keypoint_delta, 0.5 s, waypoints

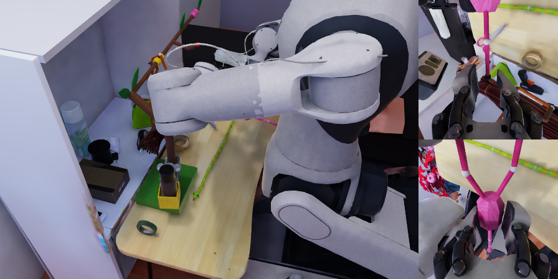R 109 807 980, -30 79 -54, 1 57 82, 38. L 4 761 982, 11 75 65, -30 65 -70, 29. Camera 957, 0 69 73, 100 0 0

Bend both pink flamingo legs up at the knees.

R500500500500522531500478468 L505536529512481520494518480
